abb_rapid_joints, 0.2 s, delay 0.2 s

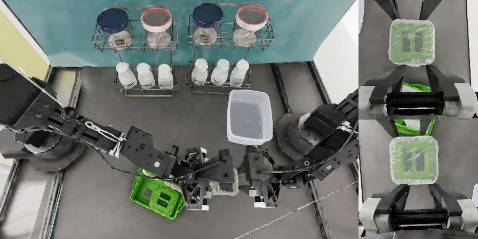R joints 45 -11 48 -44 38 79, -158 -169 111, 4 57 -82, 100 -5 1, 30. L joints -21 24 -3 16 39 -27, -167 -83 122, -3 -55 -83, -100 4 0, 33. Camera -258 -1 701, 45 0 -89, -2 -100 -1
T_ROB_R: MoveAbsJ [44.8,-11.1,47.6,-44.3,37.7,79.1], vmax, fine, tool0;
T_ROB_R: g_MoveTo 29.7;
T_ROB_L: MoveAbsJ [-20.5,24.1,-3.5,15.9,38.7,-27.3], vmax, fine, tool0;
T_ROB_L: g_MoveTo 33.1;

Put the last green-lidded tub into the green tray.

T_ROB_R: MoveAbsJ [44.4,-11.7,47.0,-44.4,37.6,78.9], vmax, fine, tool0;
T_ROB_R: g_MoveTo 29.0;
T_ROB_L: MoveAbsJ [-19.8,23.8,-3.0,15.9,38.4,-27.1], vmax, fine, tool0;
T_ROB_L: g_MoveTo 32.1;
